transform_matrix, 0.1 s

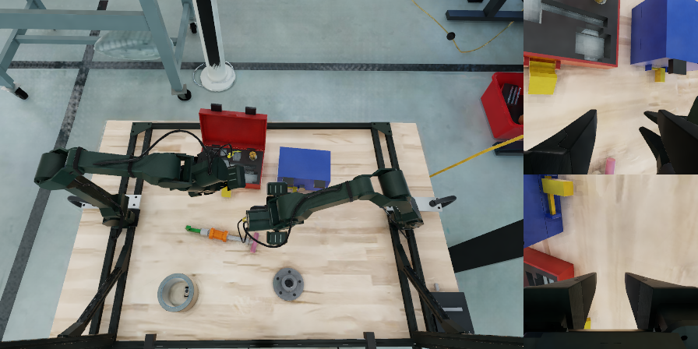R 18 -34 61, 42 15 -90, -91 0 -42, 29. L 63 96 176, 31 -52 -80, -5 -85 53, 42. Camera -304 10 1007, 43 -1 -90, 0 -100 1
right matrix: 0.063 -0.906 0.419 0.018 -0.989 -0.001 0.146 -0.034 -0.132 -0.424 -0.896 0.061; gripper: 0.029
left matrix: 0.949 -0.052 0.311 0.063 0.125 -0.845 -0.520 0.096 0.290 0.532 -0.796 0.176; gripper: 0.042

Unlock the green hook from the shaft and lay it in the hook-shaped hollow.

right matrix: 0.506 -0.772 0.385 0.004 -0.862 -0.461 0.209 -0.013 0.016 -0.438 -0.899 0.061; gripper: 0.030
left matrix: 0.949 -0.061 0.309 0.064 0.114 -0.848 -0.518 0.096 0.293 0.527 -0.798 0.176; gripper: 0.041
